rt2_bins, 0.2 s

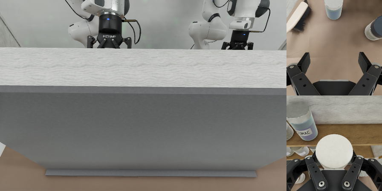R 647 -142 486, 78 -2 -62, -2 -100 1, 75. L 372 448 273, 47 0 -88, 0 -100 0, 88. Camera 1055 -30 879, -60 0 -80, -1 100 1

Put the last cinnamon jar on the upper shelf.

0 128 128 129 128 128 128 151 128 128 128 128 128 128 0
